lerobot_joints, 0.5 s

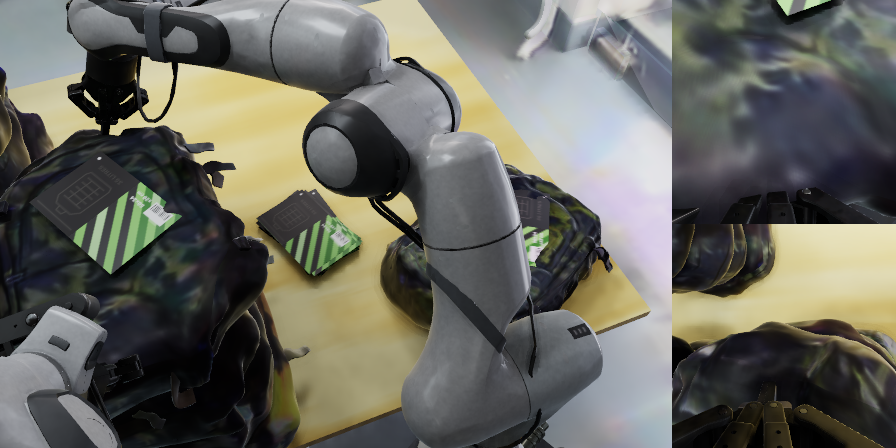R joints -22 39 31 -70 1 111 29, 757 -184 435, 10 34 -94, -45 -82 -34, 0. L joints -20 -40 0 -163 -29 144 27, 371 63 438, 27 -41 -87, -51 -83 23, 0. Camera -77 119 1252, 41 -43 -81, -72 -69 0
{"right_j1.pos": -22.1, "right_j2.pos": 38.8, "right_j3.pos": 31.2, "right_j4.pos": -70.3, "right_j5.pos": 1.0, "right_j6.pos": 111.4, "right_j7.pos": 28.6, "right_grip.pos": 0, "left_j1.pos": -20.5, "left_j2.pos": -40.2, "left_j3.pos": -0.5, "left_j4.pos": -163.1, "left_j5.pos": -29.1, "left_j6.pos": 143.9, "left_j7.pos": 27.2, "left_grip.pos": 0}

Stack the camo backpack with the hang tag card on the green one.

{"right_j1.pos": -24.0, "right_j2.pos": 36.2, "right_j3.pos": 33.4, "right_j4.pos": -69.7, "right_j5.pos": 4.5, "right_j6.pos": 105.4, "right_j7.pos": 27.5, "right_grip.pos": 0, "left_j1.pos": -18.4, "left_j2.pos": -40.1, "left_j3.pos": -4.2, "left_j4.pos": -155.7, "left_j5.pos": -26.1, "left_j6.pos": 138.8, "left_j7.pos": 21.0, "left_grip.pos": 0}
